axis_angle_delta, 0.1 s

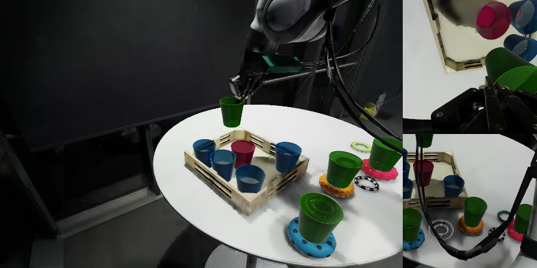R 770 142 211, 25 14 -96, -2 99 14, 4. Camera 286 563 448, 76 -42 -49, -51 -86 -4

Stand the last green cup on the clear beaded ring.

position: -4.6 -0.9 3.3; rotation: 0.07 -0.24 -0.97 6.2; gripper: 0.0
